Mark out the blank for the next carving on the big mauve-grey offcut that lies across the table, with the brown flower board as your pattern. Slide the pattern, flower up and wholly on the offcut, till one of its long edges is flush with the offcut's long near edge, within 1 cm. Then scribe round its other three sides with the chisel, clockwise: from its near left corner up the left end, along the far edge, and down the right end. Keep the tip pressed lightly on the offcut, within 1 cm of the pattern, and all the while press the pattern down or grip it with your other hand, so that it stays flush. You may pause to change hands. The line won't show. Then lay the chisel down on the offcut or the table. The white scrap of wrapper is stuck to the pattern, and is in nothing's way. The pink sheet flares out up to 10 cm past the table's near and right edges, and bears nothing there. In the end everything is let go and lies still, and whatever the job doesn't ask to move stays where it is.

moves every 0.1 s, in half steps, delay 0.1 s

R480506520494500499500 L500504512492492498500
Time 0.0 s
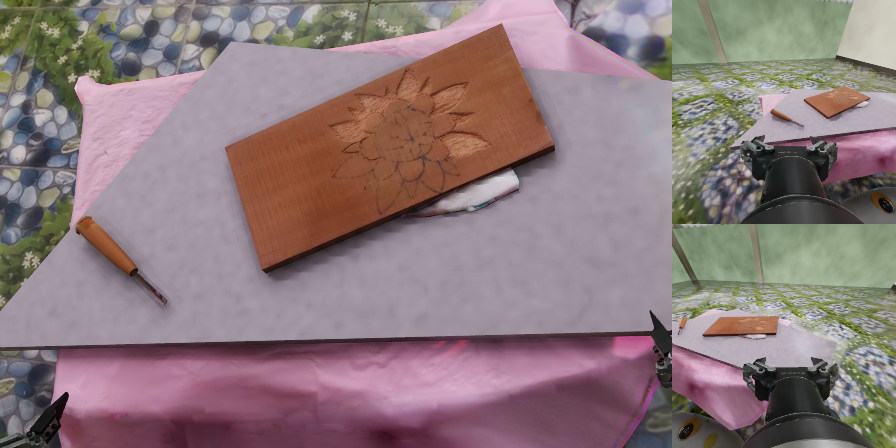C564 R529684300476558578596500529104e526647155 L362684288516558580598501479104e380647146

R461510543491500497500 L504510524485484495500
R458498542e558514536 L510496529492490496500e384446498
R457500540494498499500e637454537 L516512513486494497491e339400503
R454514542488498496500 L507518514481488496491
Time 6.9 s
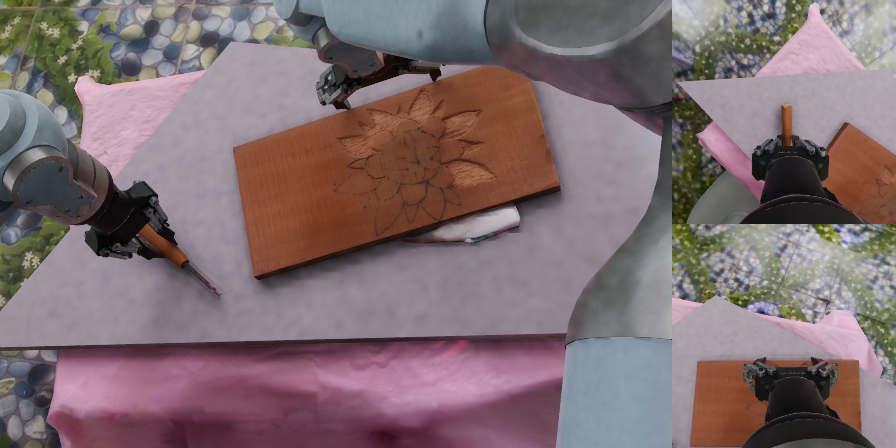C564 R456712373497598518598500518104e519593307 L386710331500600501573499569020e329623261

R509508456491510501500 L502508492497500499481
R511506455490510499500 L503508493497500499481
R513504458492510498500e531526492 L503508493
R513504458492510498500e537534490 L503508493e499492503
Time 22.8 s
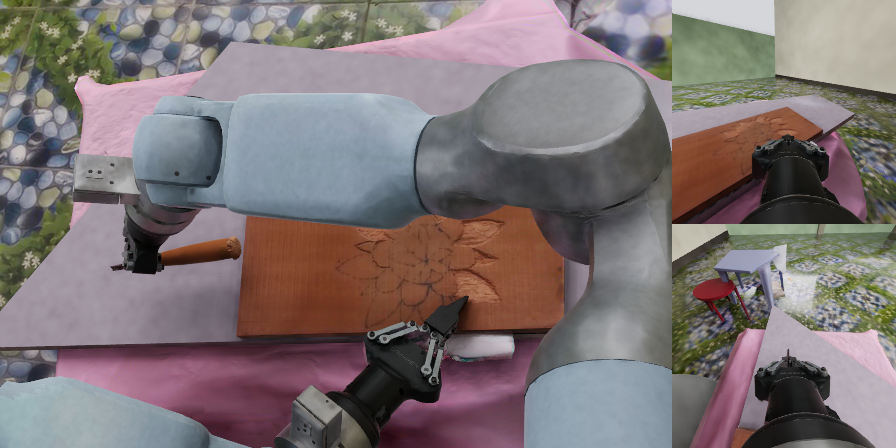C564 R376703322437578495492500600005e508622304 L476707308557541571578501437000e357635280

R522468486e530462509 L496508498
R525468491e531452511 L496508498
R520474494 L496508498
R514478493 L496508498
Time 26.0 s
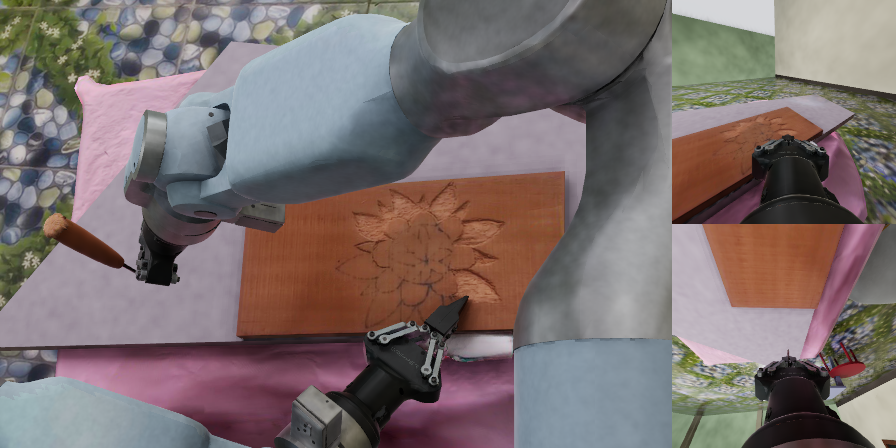C564 R385695318436576494502494400005e508588308 L476707308557541571578501437000e357635280

R497492502 L496508498
R497492502 L496508498
R498494504 L496508498
R499496503 L496508498
L496508498
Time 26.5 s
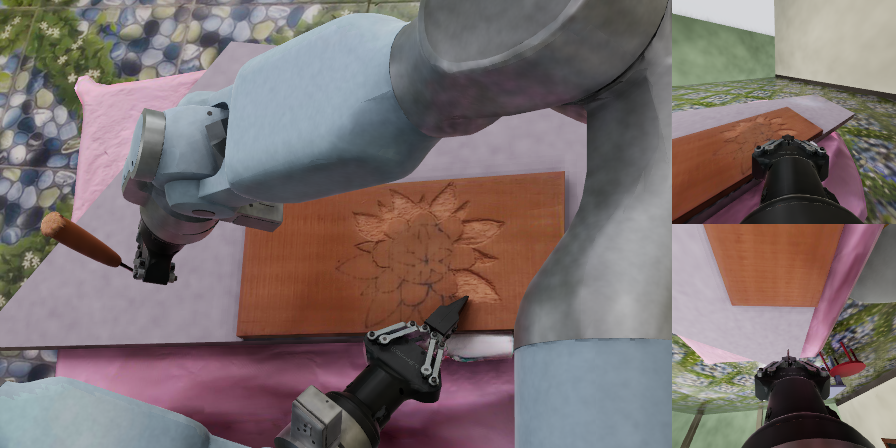C564 R384694318435576494502494400005e509589308 L476707308557541571578501437000e357635280

L496508498
L496508498
L496508498
L496508498
L496508498
R516508487498494504496 L496508498
R532514476496490508496 L496508498
R552528466491486508496 L496508498
R557532455488484510496e562544493 L496508498
R560532456488484510496e564550489 L496508498
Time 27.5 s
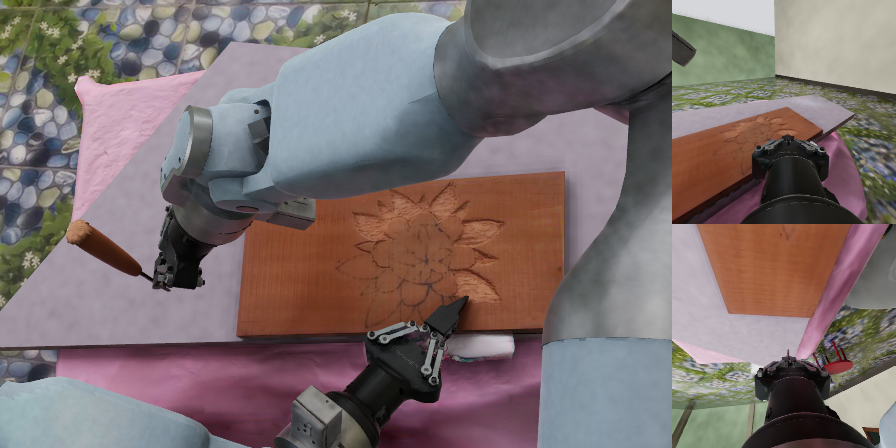C564 R393697313432571484513490401005e516591307 L476707308557541571578501437000e357635280

R553528458489486512496 L496508498
R531516470493490507496 L496508498
R528518474493492504496 L496508498
R527514475494490506496 L496508498
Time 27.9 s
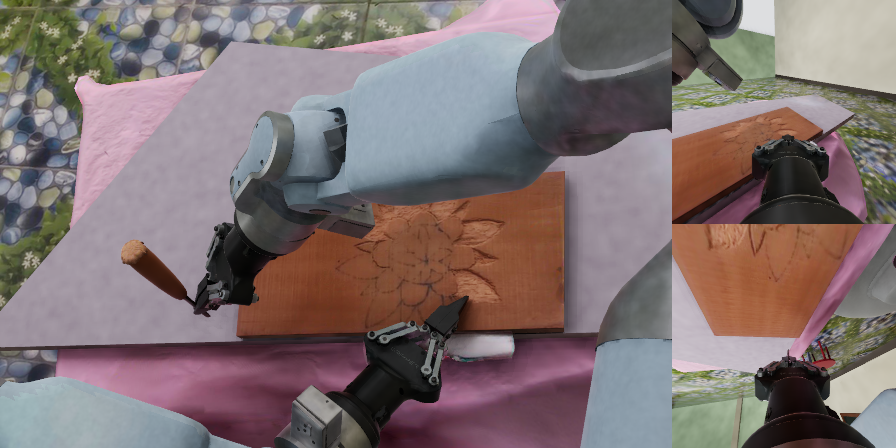C564 R400700307429565474522486403005e524597305 L476707308557541571578501437000e357635280

R529518483495494503496 L496508498
R519520492 L496508498
R512522492e511520495 L496508498
R512520492e511520495 L496508498
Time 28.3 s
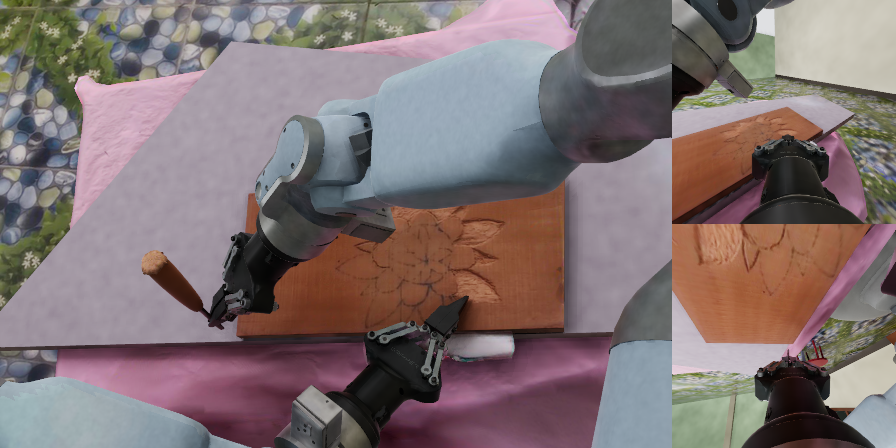C564 R404704304429564471525485404005e527599305 L476707308557541571578501437000e357635280

R507516496 L496508498
R502514499 L496508498
R502514499 L496508498
R505514497 L496508498
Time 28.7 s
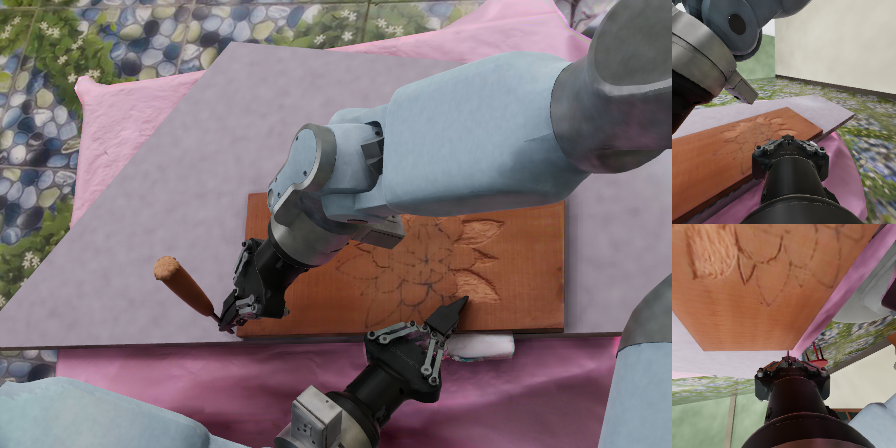C564 R406706304428564472524484404005e528602304 L476707308557541571578501437000e357635280

R507514496 L496508498
R508516494 L496508498
R506512498 L496508498
R506510498 L496508498
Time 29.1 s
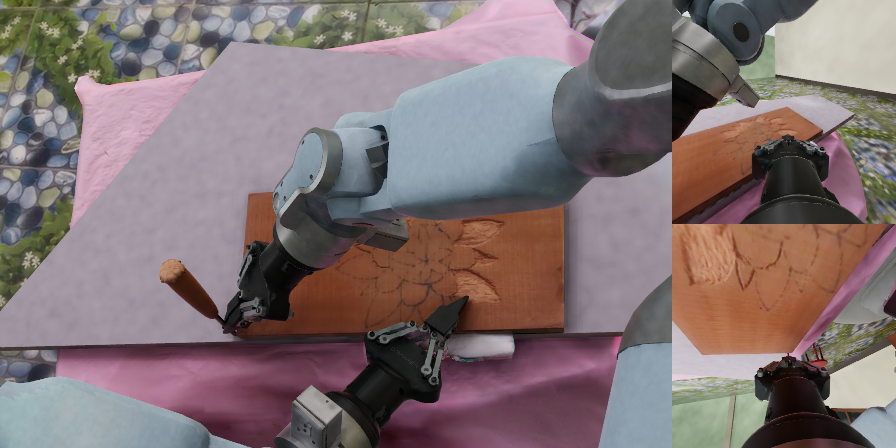C564 R406707304428563471525485404005e528602304 L476707308557541571578501437000e357635280

R506510498 L496508498
R506510498 L496508498
R506510498 L496508498
R506508498 L496508498
R504508499 L496508498
R504508499 L496508498
R504508499 L496508498
R504508499 L496508498
R504508499 L496508498
R504508499 L496508498
R504508499 L496508498
R504508499 L496508498
R503506505 L496508498
R502504513 L496508498
R502504521 L496508498
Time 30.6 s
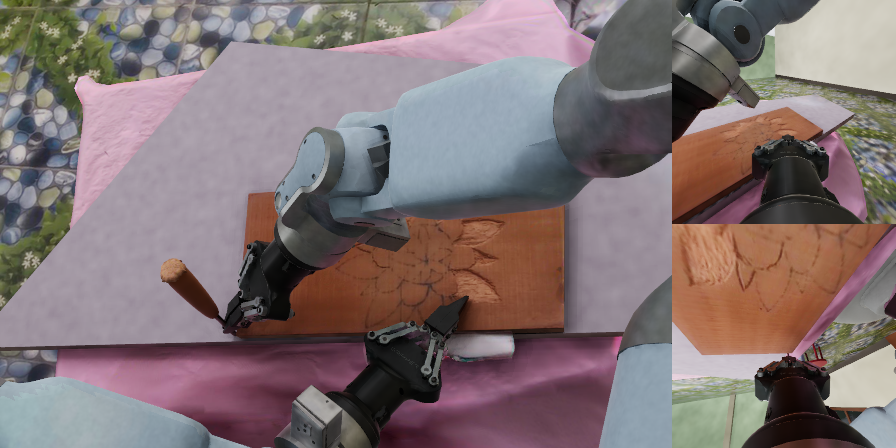C564 R406707304428563470526484405005e528603304 L476707308557541571578501437000e357635280

R502506528 L496508498
R501506535 L496508498
R503506534502504499496 L496508498
R503506534 L496508498
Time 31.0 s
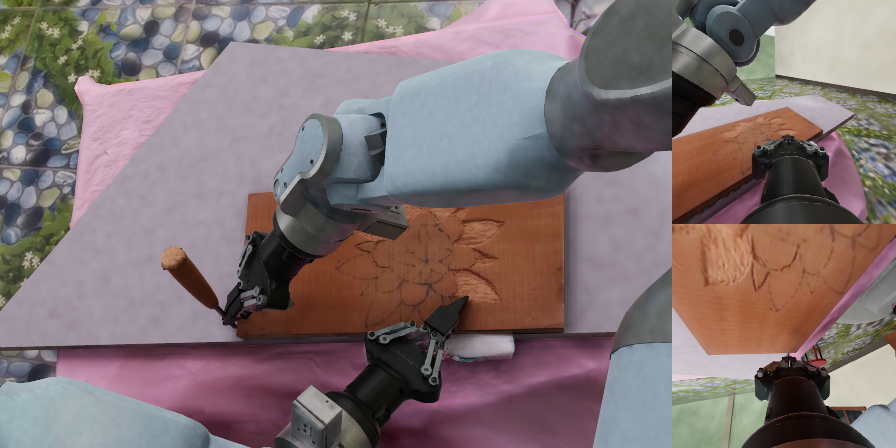C564 R406707308428563470526484405005e526603304 L476707308557541571578501437000e357635280

R505504533 L496508498
R504504536502504499496 L496508498
R503504534 L496508498
R503504529 L496508498
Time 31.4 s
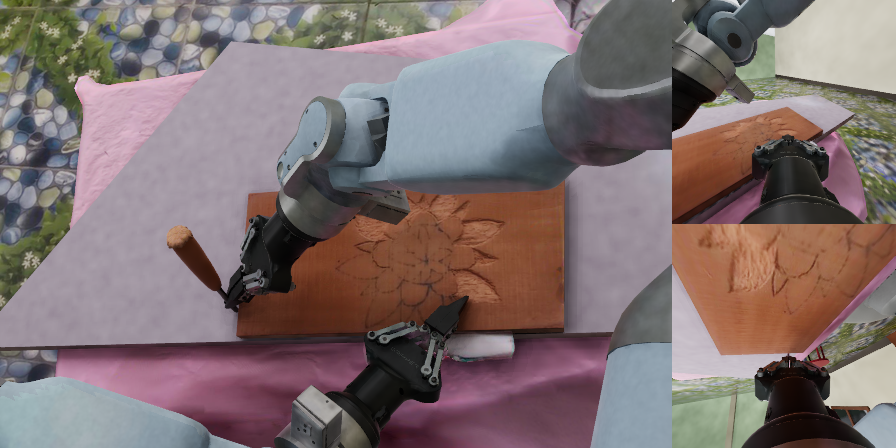C564 R406707312428563471524484404005e526604305 L476707308557541571578501437000e357635280

R504504531502504499496 L496508498
R504504531e503512498 L496508498
R504504531e503512498 L496508498
R502504532502504499497 L496508498
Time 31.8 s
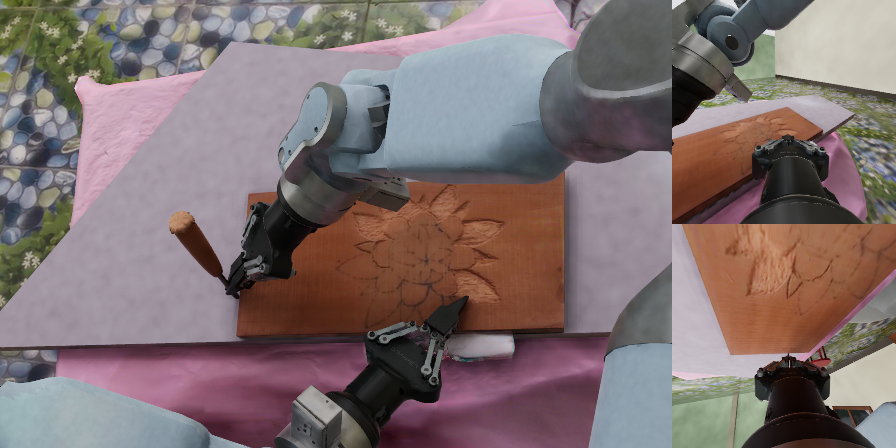C564 R406707316428563471524484404005e525605305 L476707308557541571578501437000e357635280

R503504534 L496508498
R504504531 L496508498
R504504531502504499497 L496508498
R504504531 L496508498
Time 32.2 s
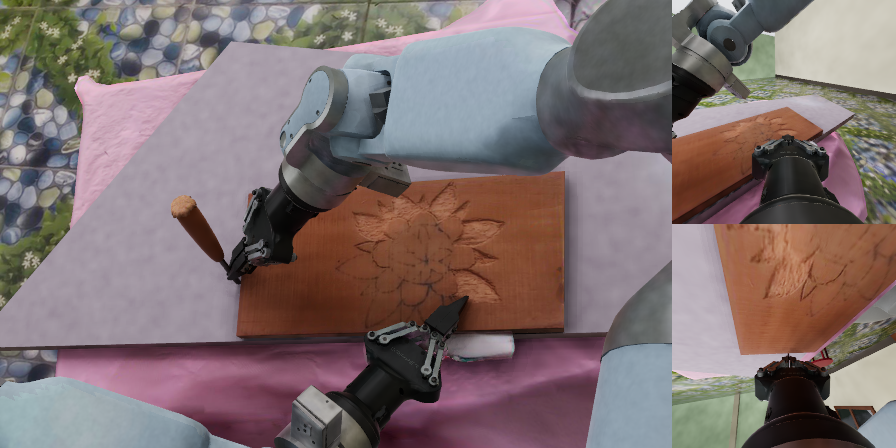C564 R406707321427563473522484404004e524605305 L476707308557541571578501437000e357635280

R504504531 L496508498
R504504531 L496508498
R504504531502504499497 L496508498
R503504529e501514497 L496508498
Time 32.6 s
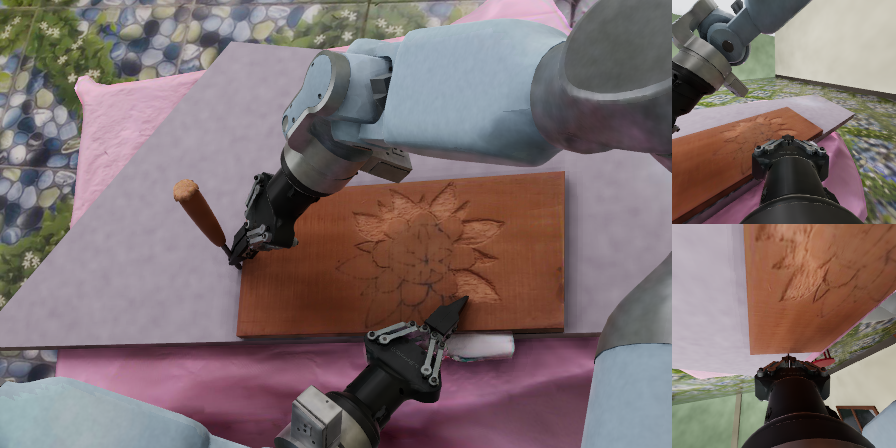C564 R407708325427563473522484404004e523606305 L476707308557541571578501437000e357635280

R503504529e499516498 L496508498
R504504531502506499497 L496508498
R504504531502508499497 L496508498
R504504528502508499497 L496508498
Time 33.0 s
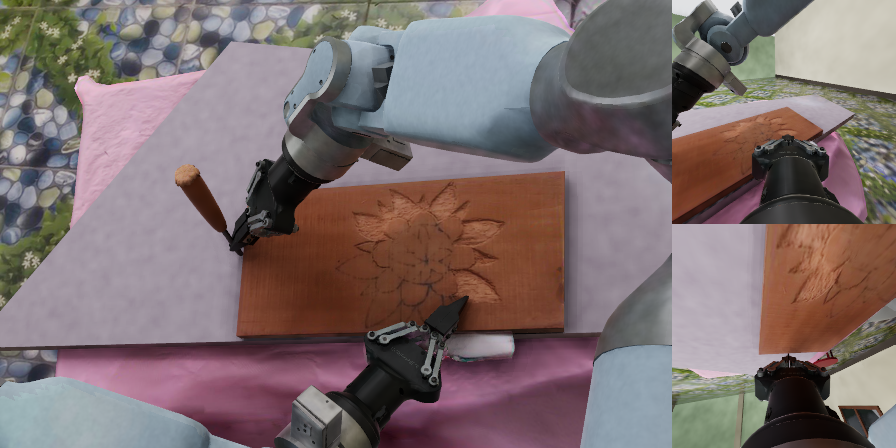C564 R407708329426563475520484403004e523608305 L476707308557541571578501437000e357635280

R505504530503508501497 L496508498
R505504530504508499497 L496508498
R505504530503508498497 L496508498
R505504530503508498497 L496508498
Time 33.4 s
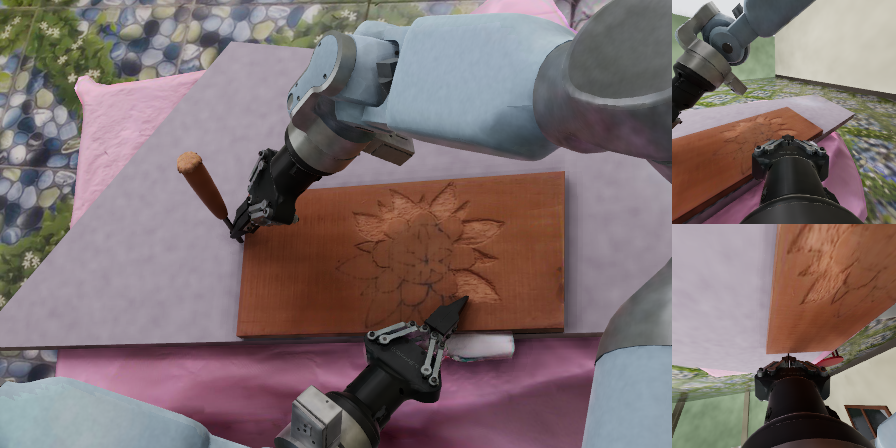C564 R407707333425563479516486402004e524608304 L476707308557541571578501437000e357635280

R508504533504510499497 L496508498
R507504532504510499497e509510496 L496508498
R507504529502508499497 L496508498
R506504527502508499497 L496508498
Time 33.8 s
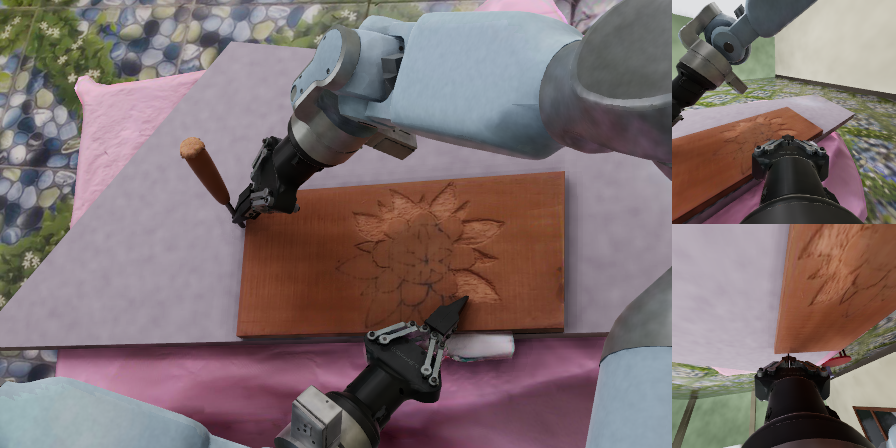C564 R407707338424563484511487401004e524609304 L476707308557541571578501437000e357635280

R505504530502508499497 L496508498
R504504528503508501497 L496508498
R505504530504508499497 L496508498
R506504527503508498497 L496508498
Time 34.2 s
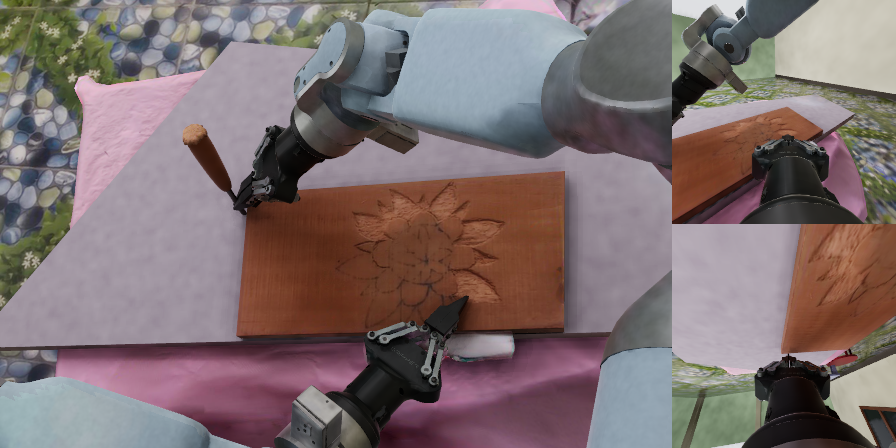C564 R407707342423563488506489401004e525610304 L476707308557541571578501437000e357635280

R506504527503508498497 L496508498
R505504530503508498497 L496508498
R507504529502508499497 L496508498
R506504520502506499497e505512497 L496508498
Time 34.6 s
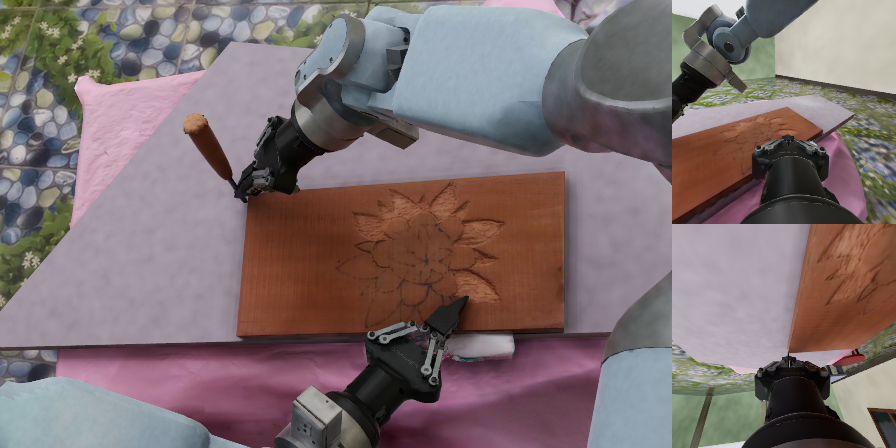C564 R408707347423564492502490401004e525610304 L476707308557541571578501437000e357635280

R504504517 L496508498
R504504517502506499497 L496508498
R506506508 L496508498
R507508496 L496508498
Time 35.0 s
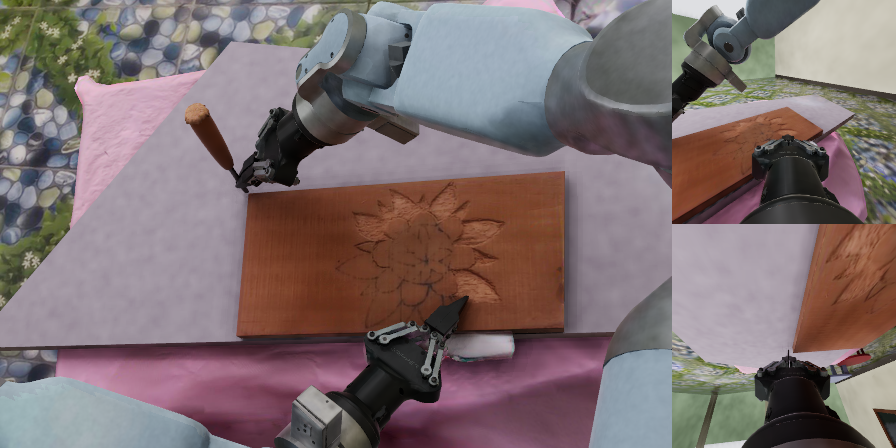C564 R408707349423564495499492400004e525611304 L476707308557541571578501437000e357635280

R507510488 L496508498
R505510489 L496508498
R504510492 L496508498
R504510492 L496508498
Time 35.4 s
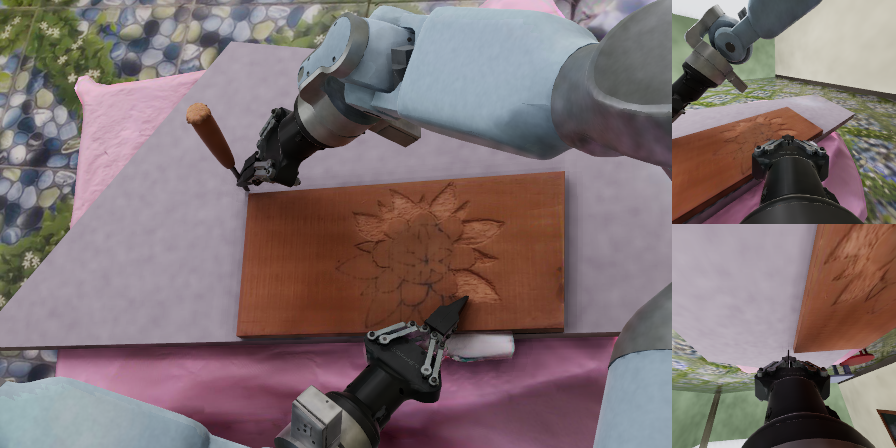C564 R408707349423564496498492400004e527611303 L476707308557541571578501437000e357635280

R504510492 L496508498
R503510491 L496508498
R503510491 L496508498
R504510492 L496508498
R504510492 L496508498
R503510491 L496508498
R503510491 L496508498
R504510492 L496508498
R504510492 L496508498
R503510491 L496508498
R509508492 L496508498
R513506494 L496508498
R522506493502500499497 L496508498
R527506490 L496508498
R527506490503504498497 L496508498
R526506492505506497497 L496508498
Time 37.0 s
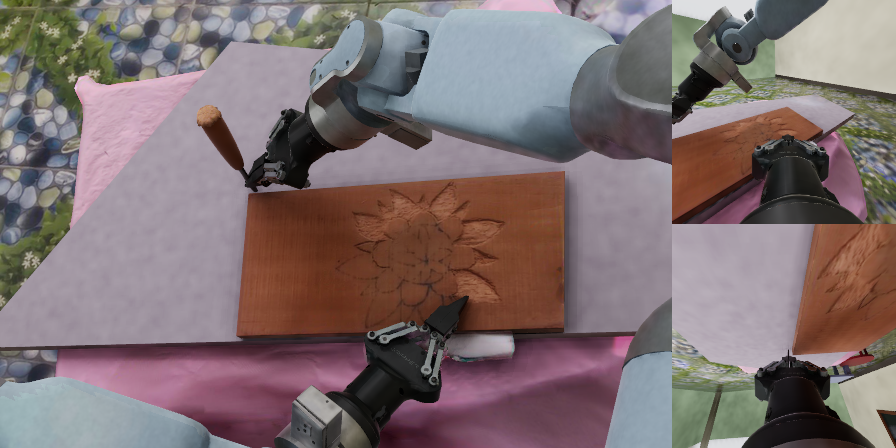C564 R412707349423563499497494400004e530611302 L476707308557541571578501437000e357635280

R527506490504508495497 L496508498
R527506490502508496497 L496508498
R527506490502508496497 L496508498
R525506491503508498497 L496508498
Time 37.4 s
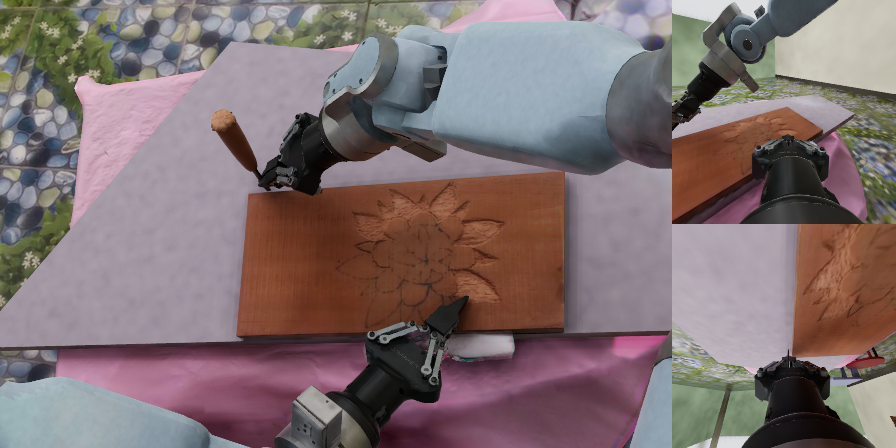C564 R416707348424565506490497401004e536609300 L476707308557541571578501437000e357635280

R525506491503508498497 L496508498
R527506490502508496497 L496508498
R527506490501508497497 L496508498
R525506491499508498497 L496508498
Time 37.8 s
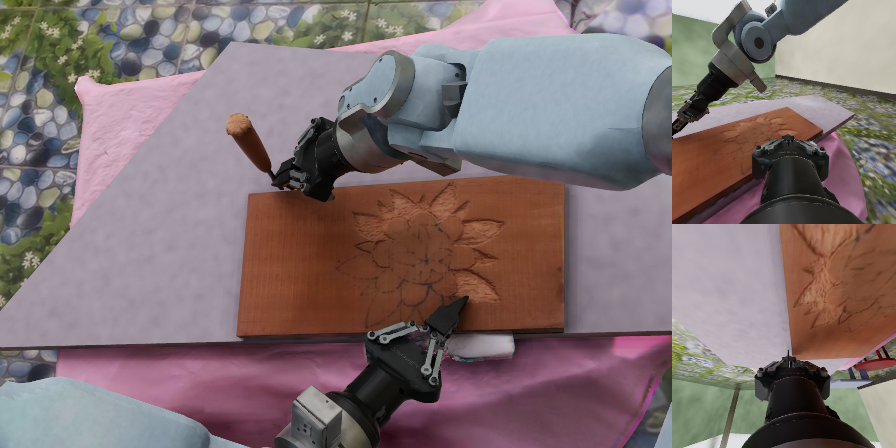C564 R421707348425565512484500401004e541608298 L476707308557541571578501437000e357635280

R526506492499510498497 L496508498
R525506491498510497497 L496508498
R524506489498508497497 L496508498
R523506492499508498497 L496508498
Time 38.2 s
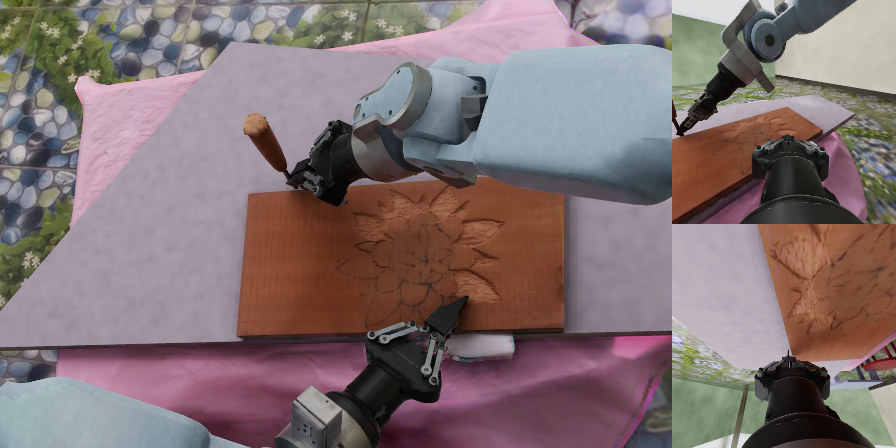C564 R425707348427566517477501403004e546608295 L476707308557541571578501437000e357635280

R526506492499510498497 L496508498
R526506492497510499497 L496508498
R525506491496508498497 L496508498
R523506492498508497497 L496508498
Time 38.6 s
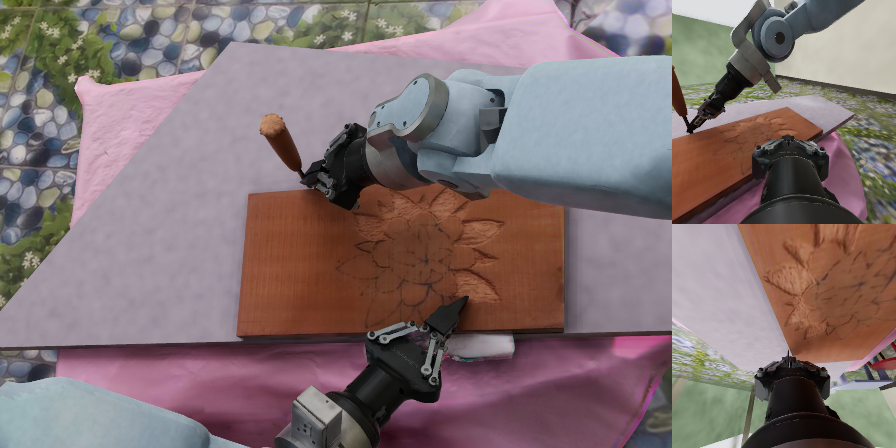C564 R430708348428566522471500404004e550608293 L476707308557541571578501437000e357635280

R523506492499510498497e522508483 L496508498
R526506492497510499497e524510482 L496508498
R523506492497508499497 L496508498
R523506492499508498497 L496508498
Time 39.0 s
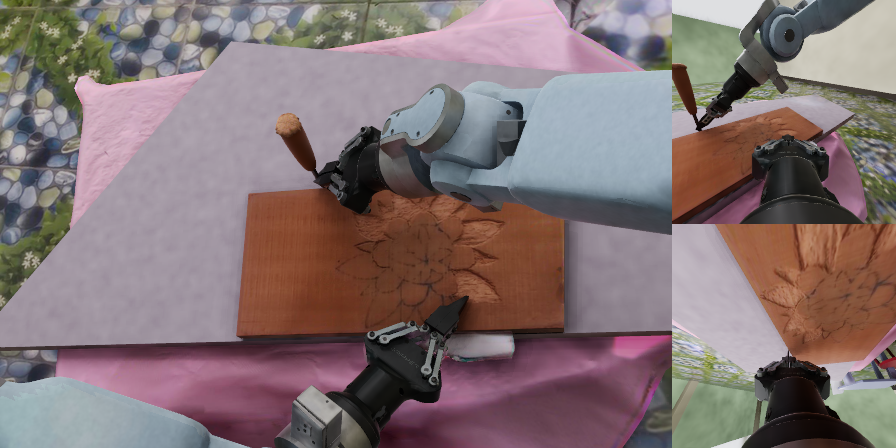C564 R434708347430566527465500406004e554608290 L476707308557541571578501437000e357635280

R524506493499510498498 L496508498
R525506491497510499498 L496508498
R525506491497510499498 L496508498
R525506491497510499498 L496508498
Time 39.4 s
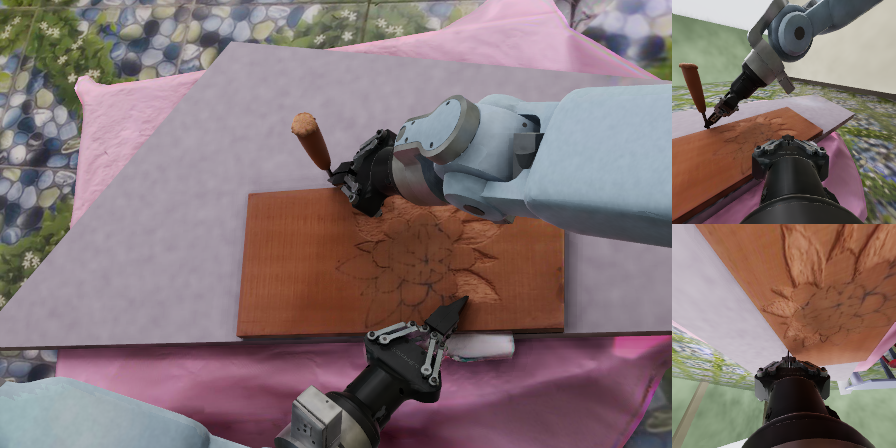C564 R439708347432566532458501409004e557608288 L476707308557541571578501437000e357635280

R523506492497508499498 L496508498
R524506493497508499498 L496508498
R524506493499510498498 L496508498
R524506493499510498498 L496508498
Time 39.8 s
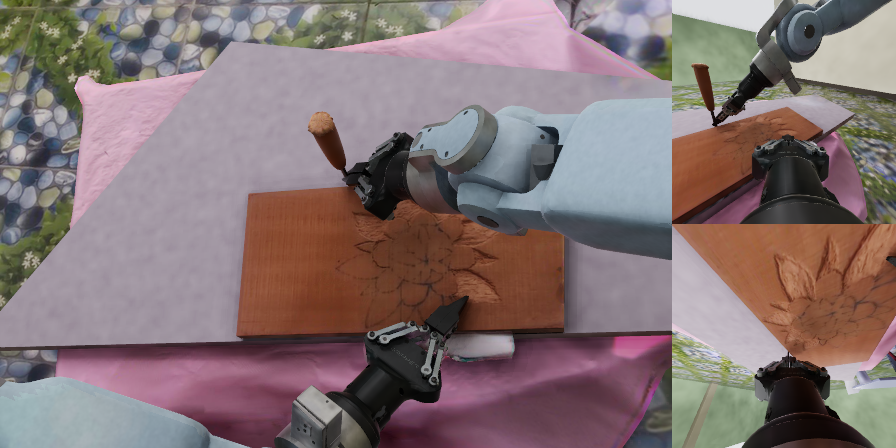C564 R443708347434566536453501412004e560608285 L476707308557541571578501437000e357635280

R523506492497510499498 L496508498
R525506491497510499498 L496508498
R525506491497510499498 L496508498
R523506492497510499498 L496508498
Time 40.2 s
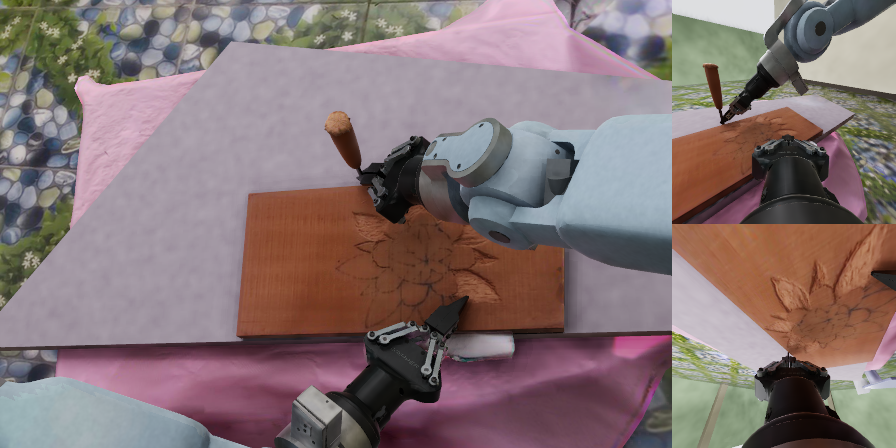C564 R447708347437566540447500415004e563608282 L476707308557541571578501437000e357635280

R524506493497508499498 L496508498
R524506493497508499498 L496508498
R526506495499510498498e517510479 L496508498
R524506493499510498498e516510480 L496508498
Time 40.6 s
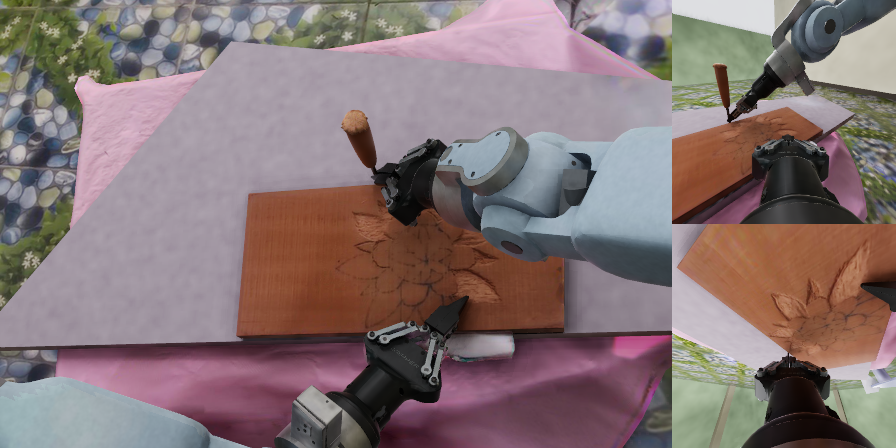C564 R452708347440566544441500419004e565609280 L476707308557541571578501437000e357635280

R516506492497506499498 L496508498
R514506493497506499498 L496508498
R516506495497506499498 L496508498
R517506493497506499498 L496508498
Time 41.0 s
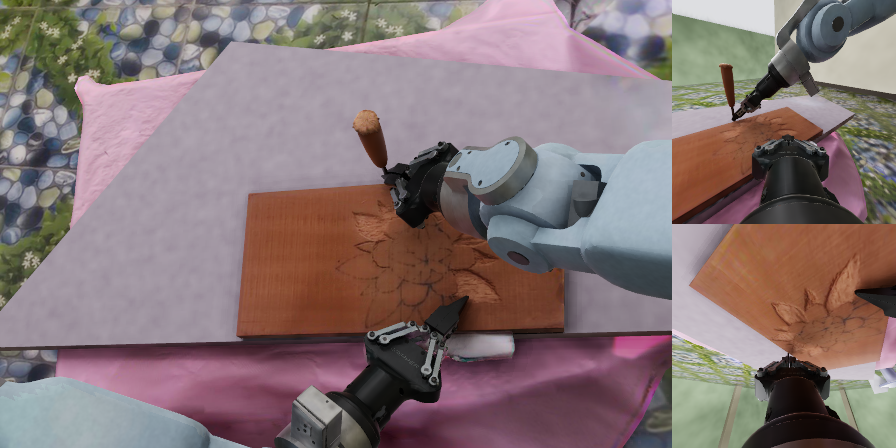C564 R454708346441566546438500421004e567610277 L476707308557541571578501437000e357635280

R513506494 L496508498
R513506494499504498498 L496508498
R516506495499506498498 L496508498
R510508493 L496508498
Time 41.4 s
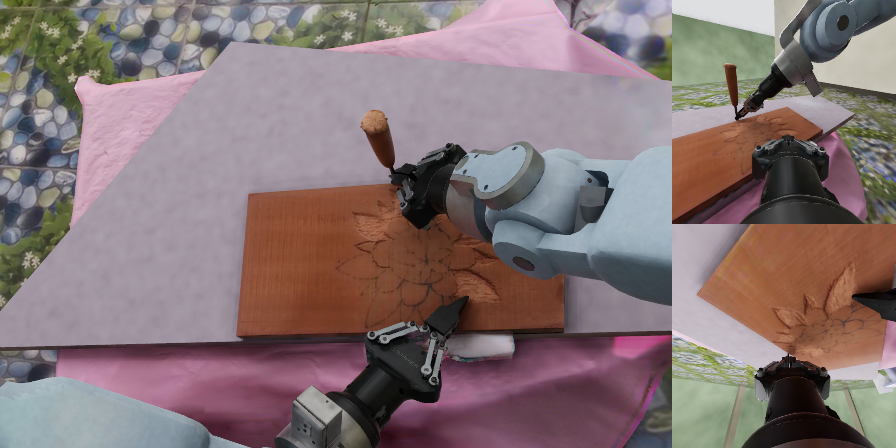C564 R457708346443567548436501423004e568610276 L476707308557541571578501437000e357635280

R503510493 L496508498
R503510493 L496508498
R503510493 L496508498
R503510493 L496508498
R503510493 L496508498
R503508493 L496508498
R503508493 L496508498
R503510493 L496508498
R503510493 L496508498
R503508493 L496508498
R503508493 L496508498
R503510493 L496508498
R503510493 L496508498
R503508493 L496508498
R508506494 L496508498
R514504496 L496508498
R521506496 L496508498
